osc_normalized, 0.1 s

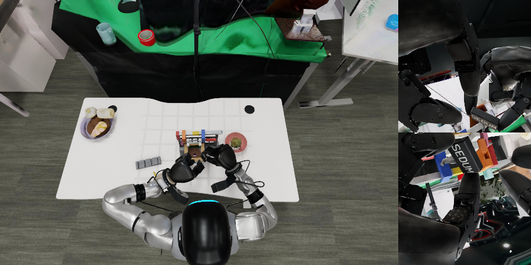R 285 -34 227, 40 71 -58, 46 40 80, 33, tips -8 66 128, -1 110 126, -44 50 62. L 254 7 253, 66 -49 -57, 23 85 -47, 22, tips -14 -72 125, -13 -103 124, -52 -47 58. Camera 1 3 1077, 42 -2 -91, -8 -100 -2

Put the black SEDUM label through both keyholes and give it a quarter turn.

[0.002, 0.020, 0.015, 0.047, 0.022, 0.000, 0.62, 0.000, 0.000, 0.000, 0.000, 0.000, 0.000, 0.000, 0.000, 0.000, -0.003, -0.001, 0.003, 0.000, 0.000, 0.000, 0.46, 0.000, 0.000, 0.000, 0.000, 0.000, 0.000, 0.000, 0.000, 0.000]
